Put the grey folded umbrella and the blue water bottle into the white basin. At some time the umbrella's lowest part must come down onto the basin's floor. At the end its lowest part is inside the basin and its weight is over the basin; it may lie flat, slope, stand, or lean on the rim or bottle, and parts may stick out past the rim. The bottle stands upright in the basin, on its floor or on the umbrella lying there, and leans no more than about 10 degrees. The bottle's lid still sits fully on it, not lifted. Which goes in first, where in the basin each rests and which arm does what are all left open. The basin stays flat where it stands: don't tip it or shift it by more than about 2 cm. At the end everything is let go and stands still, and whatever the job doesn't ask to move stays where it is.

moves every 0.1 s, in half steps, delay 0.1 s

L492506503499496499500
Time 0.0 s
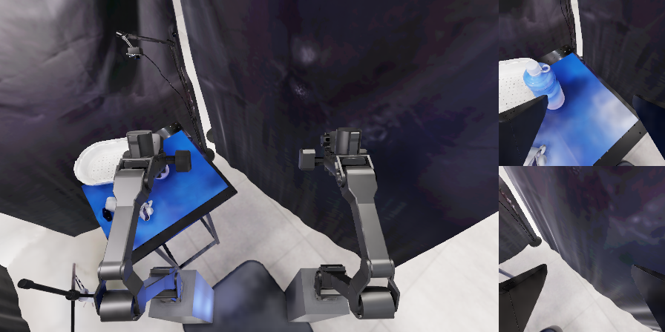C557 R554669375498565576600506498085 L430671376493562578600503507086

L468526509494482495500
L437554513488462486500
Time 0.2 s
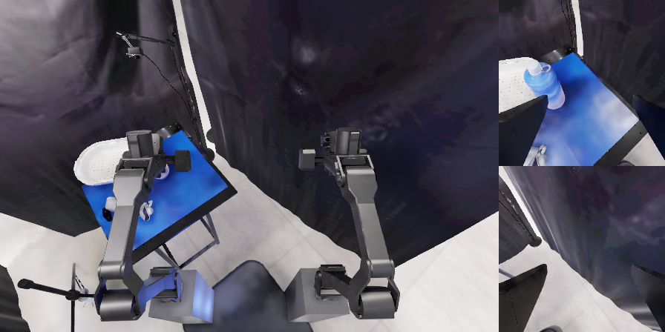C557 R554669375498565576600506498085 L429672376491563577600502509086

L408578511485444481500
L386594504482430478500
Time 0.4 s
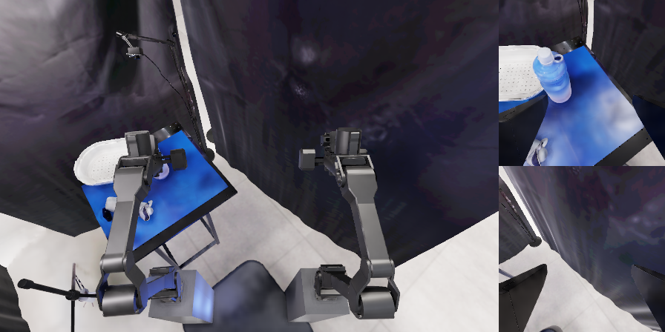C557 R554669375498565576600506498085 L421678377484567572597498524086

L371608490483420477500
L366612472486414477500
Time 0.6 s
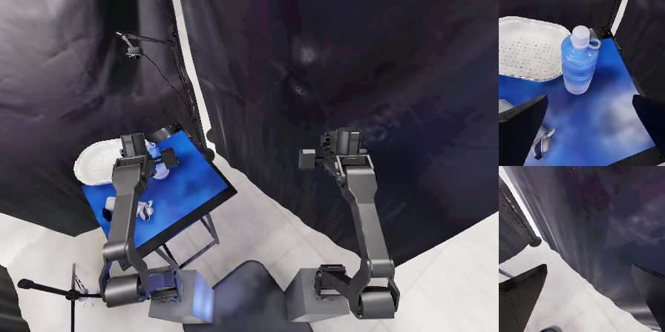C557 R554669375498565576600506498085 L409688376471573562587493548086

L368614455489412479500
L379608443491416483500
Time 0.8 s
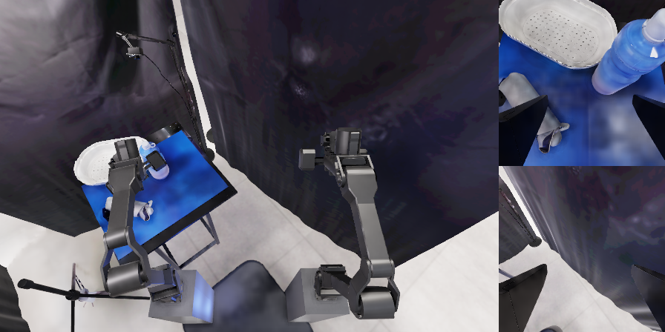C557 R554669375498565576600506498085 L396700372460578548568490573086

L395596434492424488500
L415580433492434490500
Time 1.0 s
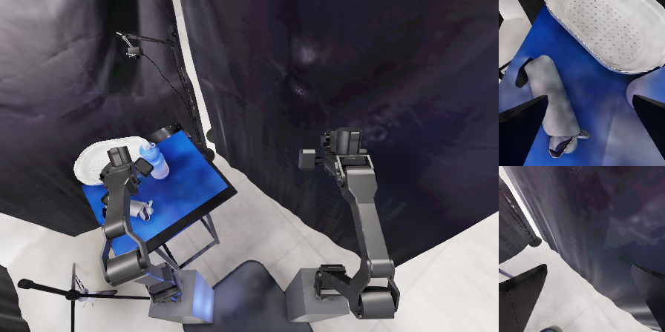C557 R554669375498565576600506498085 L385711365453582532544490589086

L439560445495450493500
L466536466497470497500
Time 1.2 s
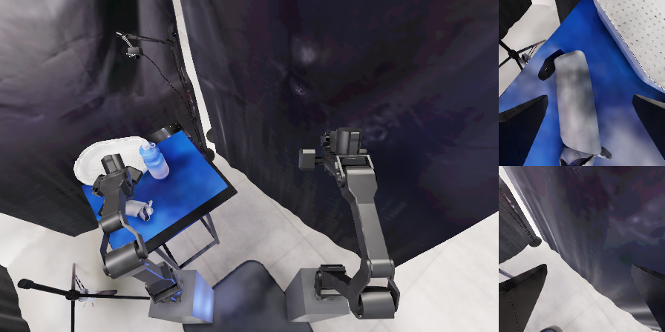C557 R554669375498565576600506498085 L377718358449584520523491597086

L485514487500488500500
L496502496
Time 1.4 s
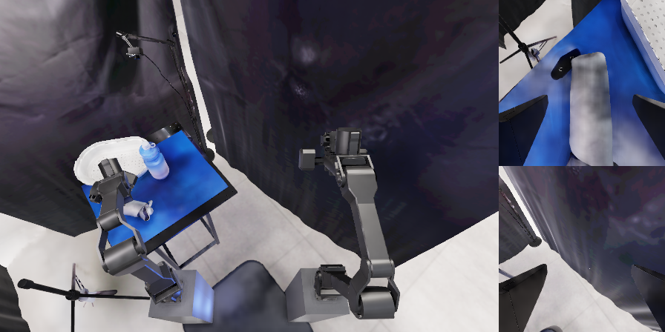C557 R554669375498565576600506498085 L375722355449585514515492599086

hold
hold
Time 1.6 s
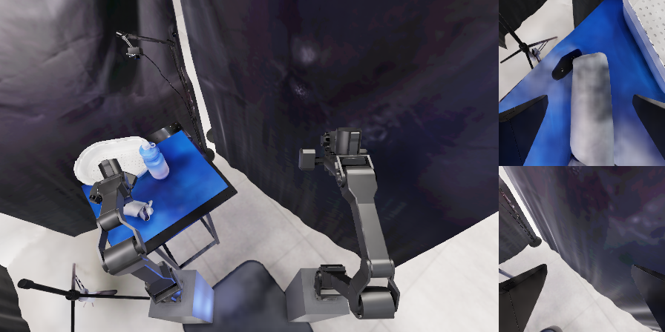C557 R554669375498565576600506498085 L374722354448584514514492599086

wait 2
L500516506
L511558515
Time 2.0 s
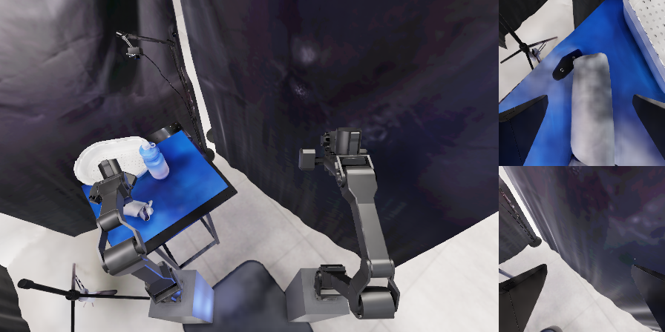C557 R554669375498565576600506498085 L374722354448584515514492599086

L519590518500504500500
L517580511
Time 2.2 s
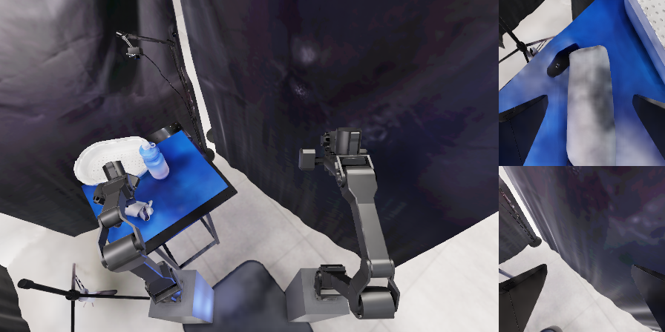C557 R554669375498565576600506498085 L376729356448584515515492599086

L507536504
L501506501
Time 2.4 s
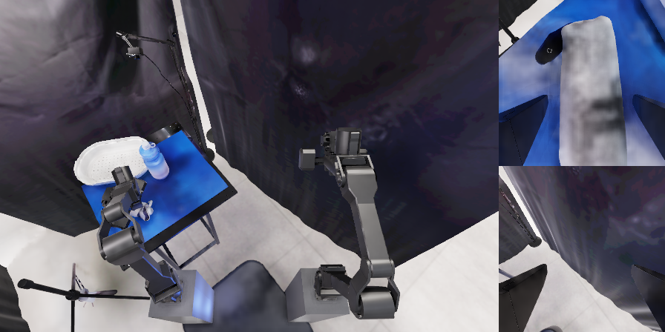C557 R554669375498565576600506498085 L377736357448584516517492598086

hold
hold
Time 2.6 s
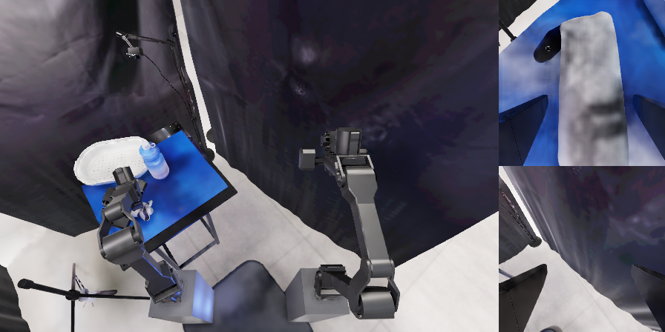C557 R554669375498565576600506498085 L378736357448584516517492598086

hold
L500502500499500499460
L500500500500500500460
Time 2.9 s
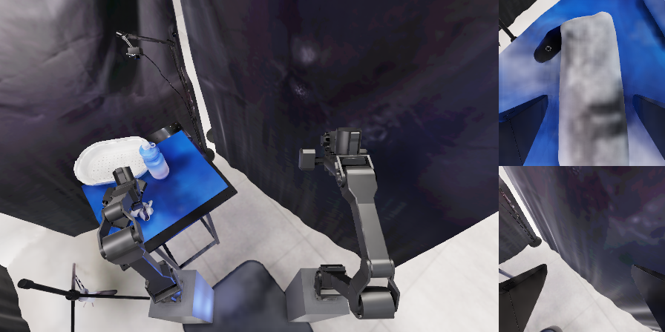C557 R554669375498565576600506498085 L378736357448584515517492598078

L497498500500500500460
L500502500500500500479
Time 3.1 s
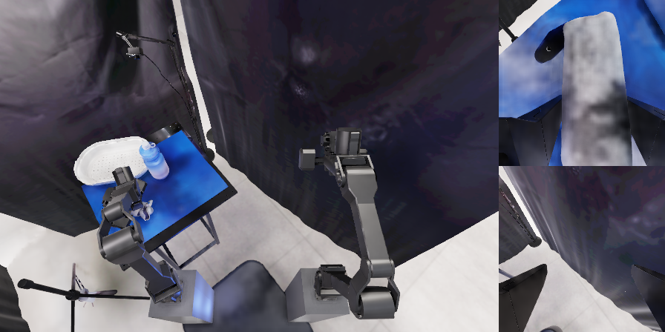C557 R554669375498565576600506498085 L377736357448584515516492598050

L501502501500500500483
L500500500500500500483
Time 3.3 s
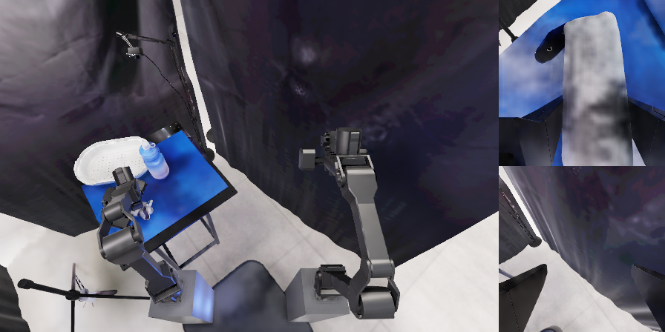C557 R554669375498565576600506498085 L377736357448584515516492598048

L499498501500500500483
L500478500
L500458500
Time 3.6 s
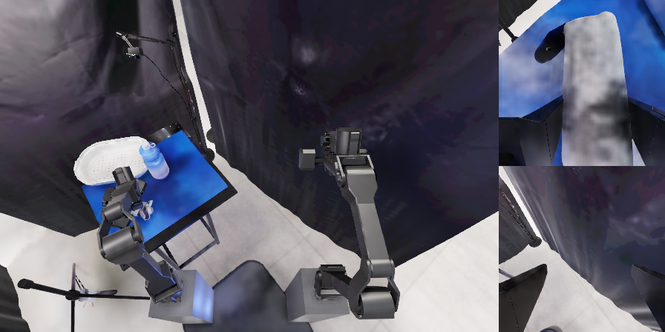C557 R554669375498565576600506498085 L377736357449584515516493598047

L487434520
L473424538
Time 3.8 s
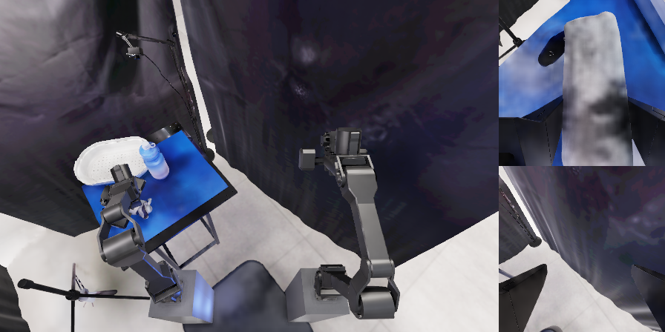C557 R554669375498565576600506498085 L377731357449585515516493598047

L464426554
L459434560
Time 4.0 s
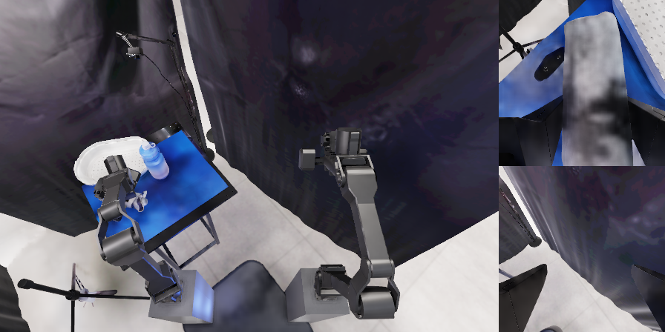C557 R554669375498565576600506498085 L374723362449584515516492598047

L456440566
L454440569
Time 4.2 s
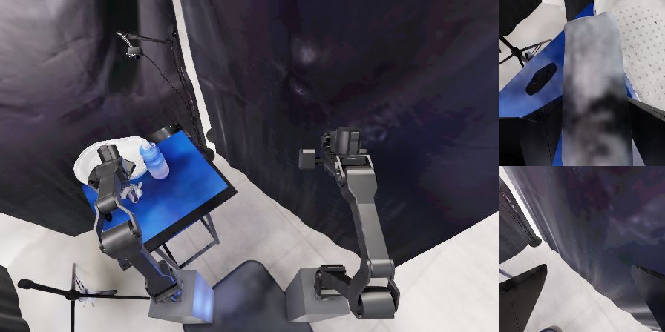C557 R554669375498565576600506498085 L370718368449585515516492598047

L460452558
L465458550
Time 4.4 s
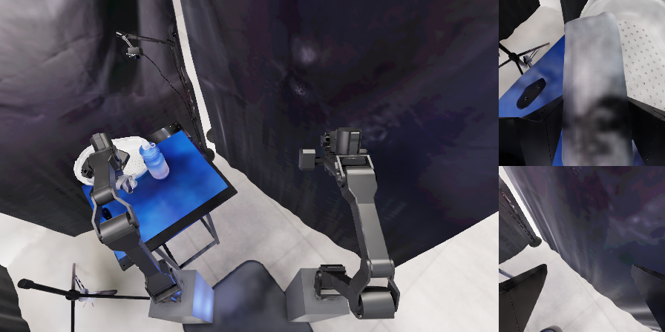C557 R554669375498565576600506498085 L364711376449585515516492598047

L481478526
L495492509
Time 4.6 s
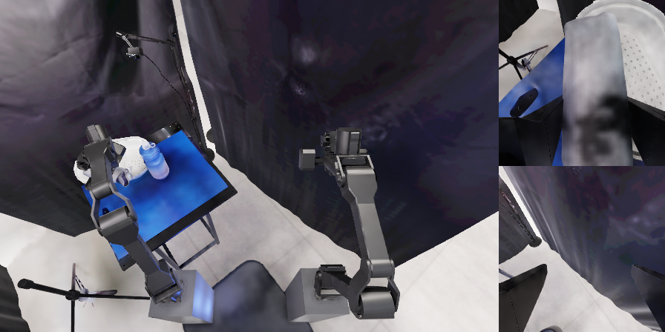C557 R554669375498565576600506498085 L362709380449585515516492598047

hold
hold
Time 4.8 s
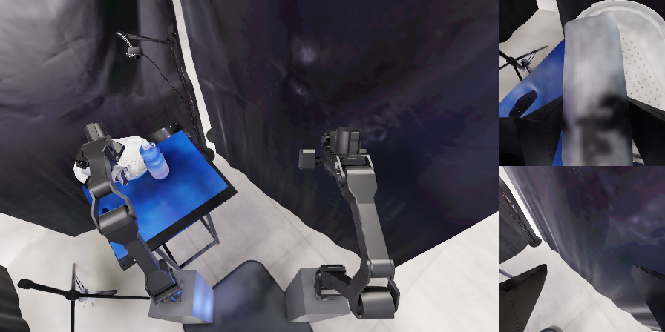C557 R554669375498565576600506498085 L362709380449585515516493598047

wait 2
L495504509501504501490
L480518533501510499490
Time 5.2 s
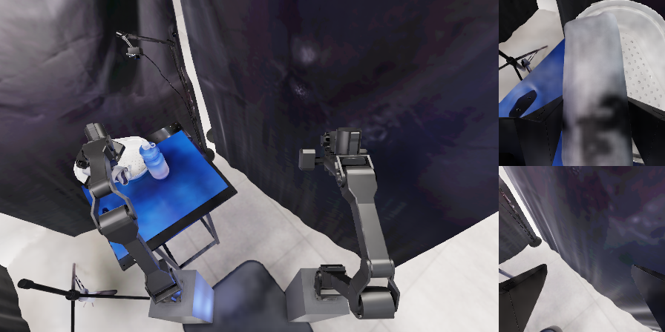C557 R554669375498565576600506498085 L362709380449585515516492598047

L465536562500518497490
L449552583500526500490
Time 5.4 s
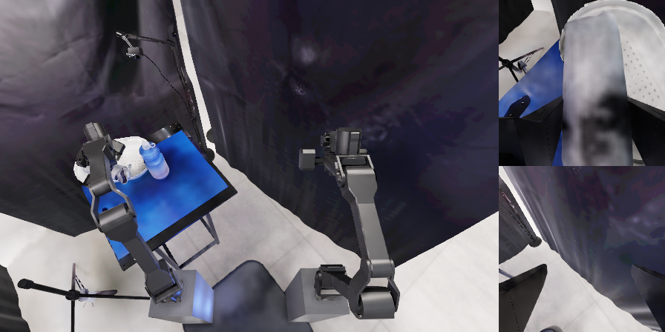C557 R554669375498565576600506498085 L359712384450585517521492598047

L442568590501530501490
L439576588501530501490
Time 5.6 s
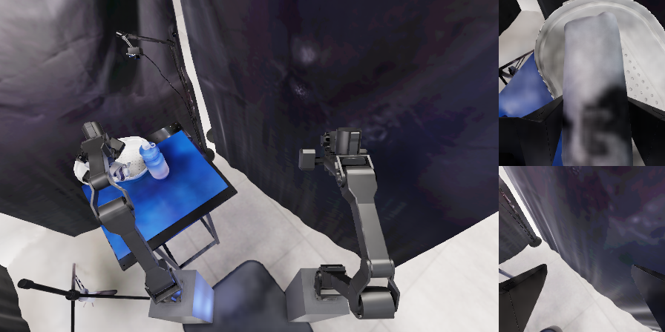C557 R554669375498565576600506498085 L354718393452585522530492595047

L447576576501528501490
L459564557501522501490
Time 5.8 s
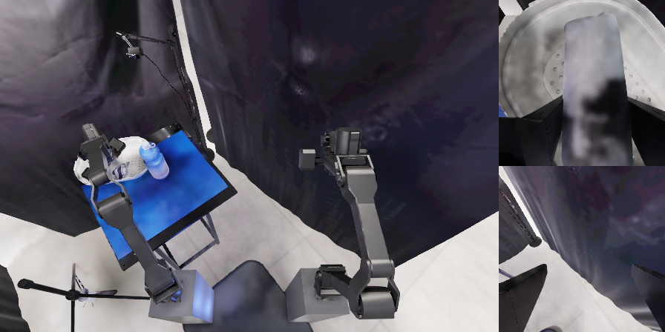C557 R554669375498565576600506498085 L348727401455585527539492592047

L473540535500514503490
L489514515501506501490
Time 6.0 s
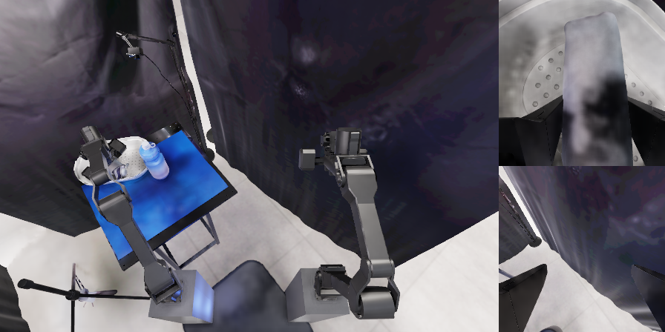C557 R554669375498565576600506498085 L344734406457585530546492588047

L499498504
hold
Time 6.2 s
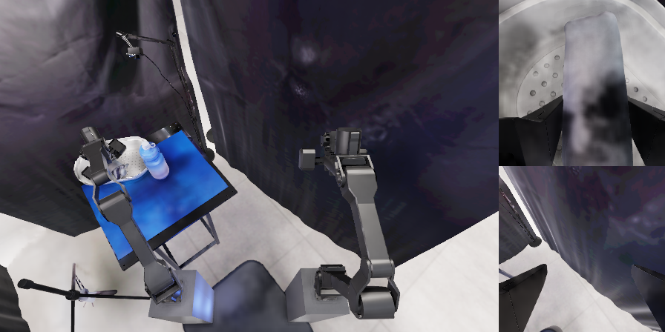C557 R554669375498565576600506498085 L343735407457585531547491588047

hold
hold
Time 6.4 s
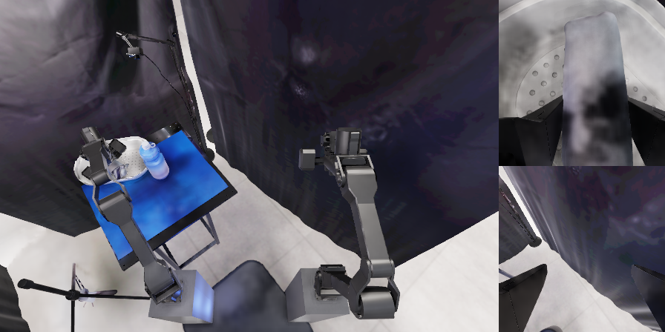C557 R554669375498565576600506498085 L344735407457585532547491588047

hold
L500504500
L500512500
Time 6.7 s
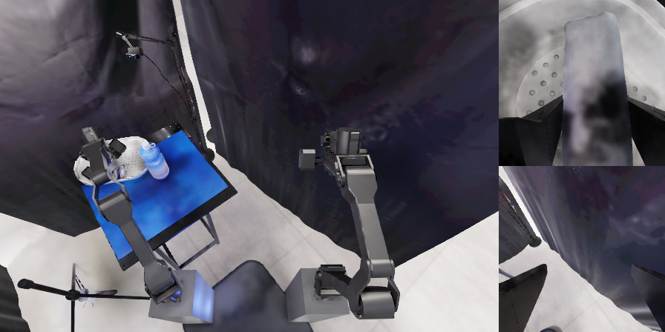C557 R554669375498565576600506498085 L344735407457585532547491588047

L500508500500500500527
L500504500500500500527
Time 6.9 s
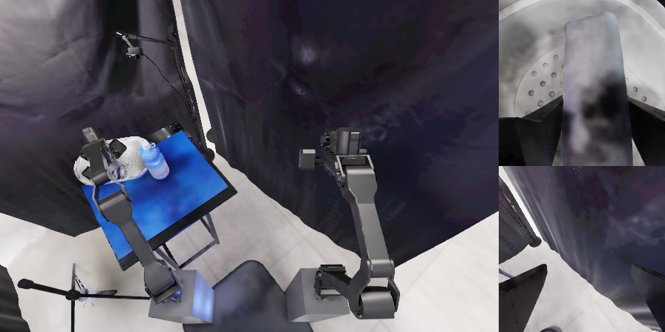C557 R554669375498565576600506498085 L344735407457584532547491588049

L500502500499500499522
hold
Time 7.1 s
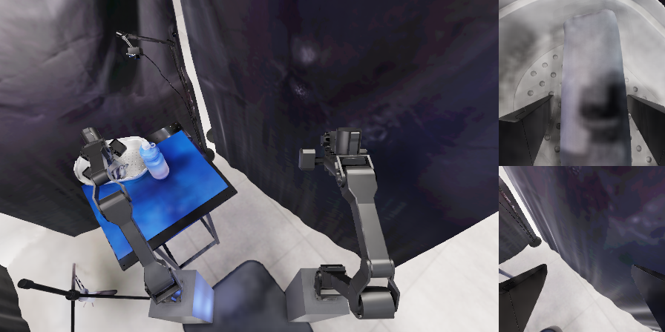C557 R554669375498565576600506498085 L344735407457584532547491588074

hold
hold
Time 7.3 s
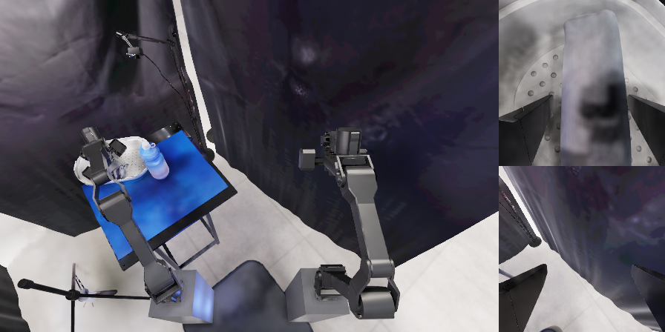C557 R554669375498565576600506498085 L344735407457585532547491588074

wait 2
L503474500
L501444499
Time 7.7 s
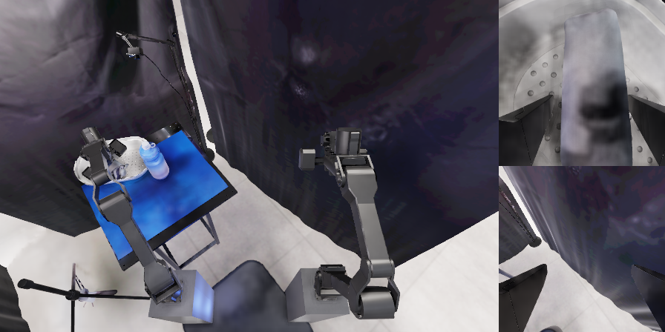C557 R554669375498565576600506498085 L344735407457585531547491588074

L513416482
L525404466
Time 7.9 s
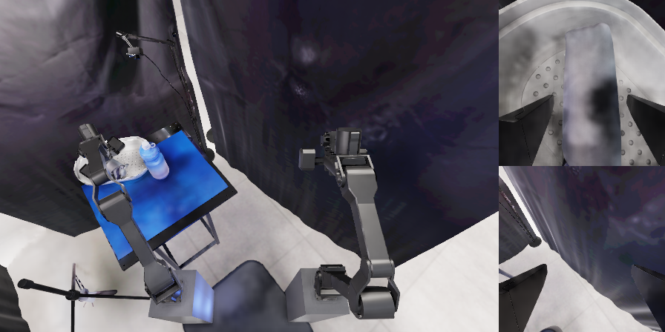C557 R554669375498565576600506498085 L344729407458585531547491588074

L537414445506506511512
L547428434512514522512
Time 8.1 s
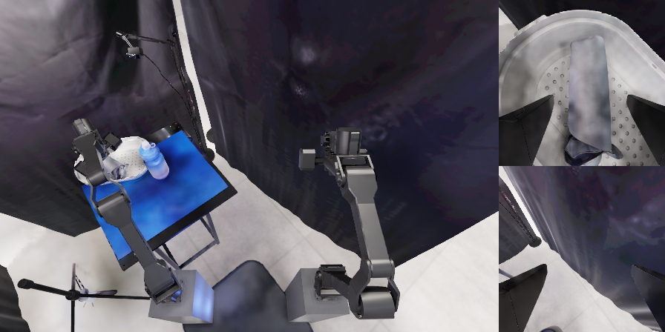C557 R554669375498565576600506498085 L347719403457584533548491587076

L549436431515518528507
L548438433517518526500
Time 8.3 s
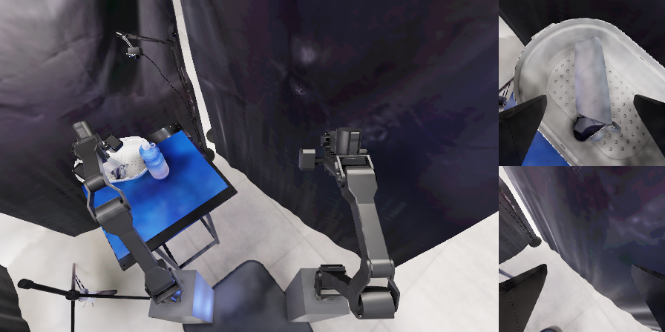C557 R554669375498565576600506498085 L351712396452579539553491584087

L548444433515516525500
L548446436515516525500
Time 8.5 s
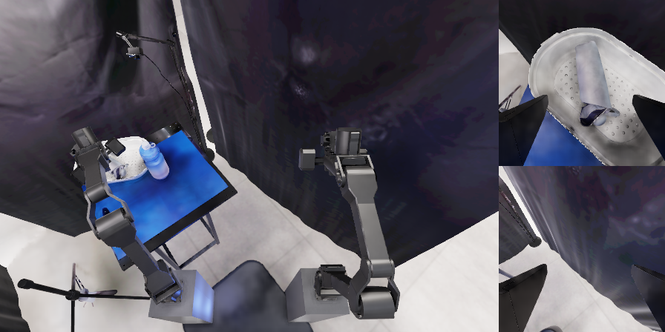C557 R554669375498565576600506498085 L356705390448572546559491580085

L545448436517516526500
L545450438517516526500
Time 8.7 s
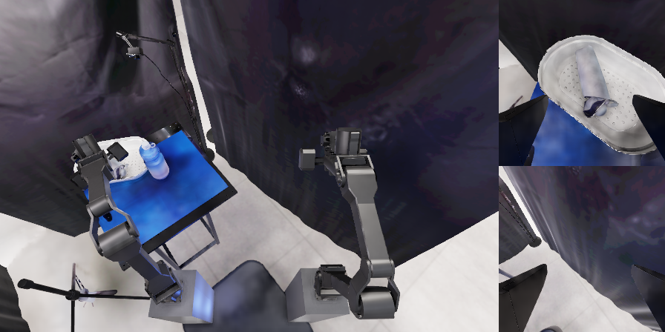C557 R554669375498565576600506498085 L360699384445564553564492576085

L543456441515516525500
L541456443515516525500
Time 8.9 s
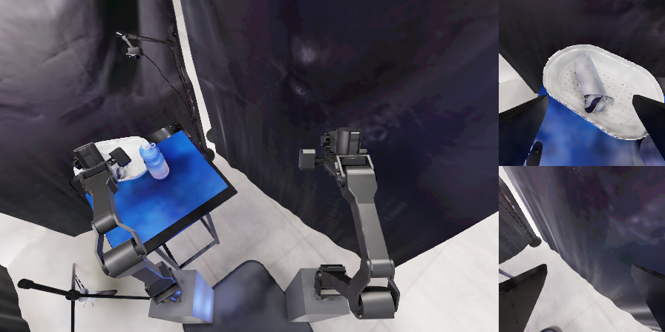C557 R554669375498565576600506498085 L366692377442554562570494571085

L533462455517518526500
L528470463517518526500
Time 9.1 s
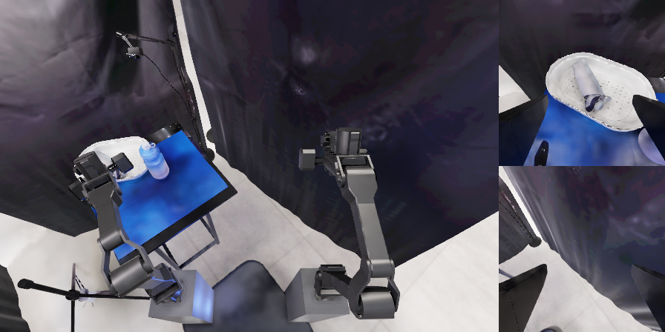C557 R554669375498565576600506498085 L368689373442547566574496568085

L516486479509510517500
L505494494503502506500
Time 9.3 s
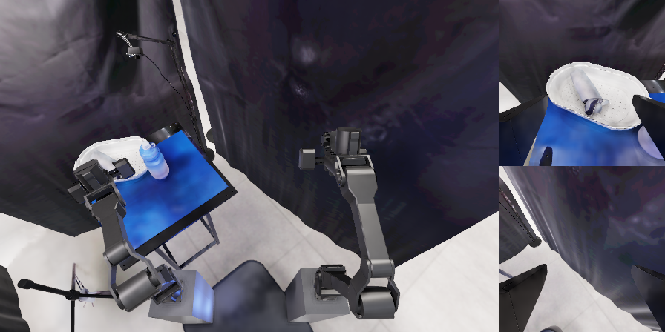C557 R554669375498565576600506498085 L371686370442538572578499563085

hold
hold
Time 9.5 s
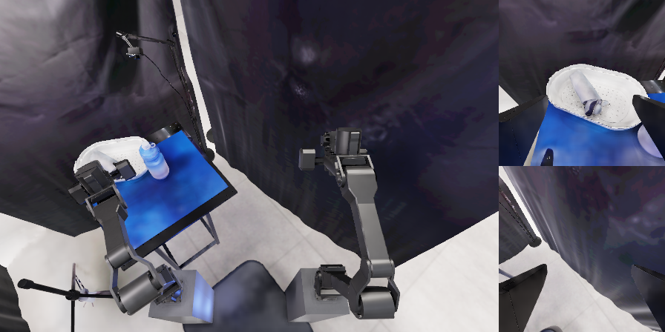C557 R554669375498565576600506498085 L371686370442537573578499562085

hold
hold
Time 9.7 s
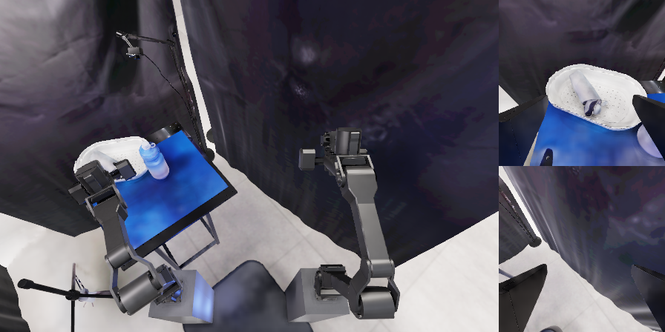C557 R554669375498565576600506498085 L371685370442537573578499562085

L516512512500506500500
L566544544500522500500
L625580568500540500500
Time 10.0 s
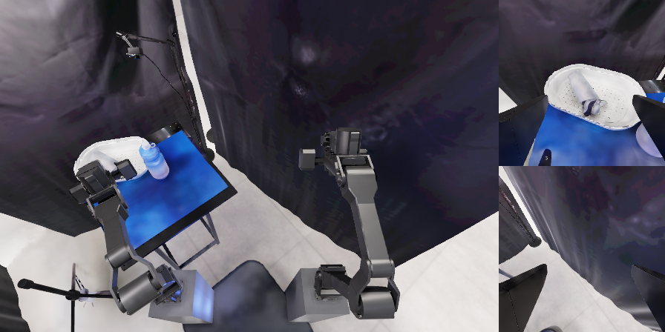C557 R554669375498565576600506498085 L374687372445537575580499560085

L660600568499548499500
L656592545497544500500
